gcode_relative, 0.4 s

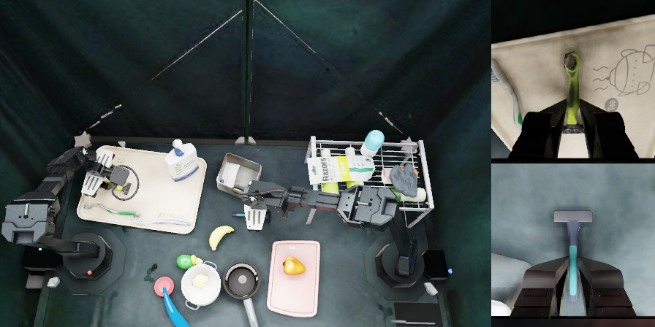R 148 -28 15, 1 -1 -100, -100 2 -1, 7. L 236 436 23, -2 -20 -98, 96 -27 4, 16. Camera -297 3 1304, 44 0 -90, 3 -100 1

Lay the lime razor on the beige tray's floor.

T1 G91 G1 X-0.6 Y0.0 Z0.0 A0.0 B0.0 C0.0 S0.6
T2 G91 G1 X-0.2 Y0.2 Z-0.3 A0.1 B0.0 C-0.1 S10.3
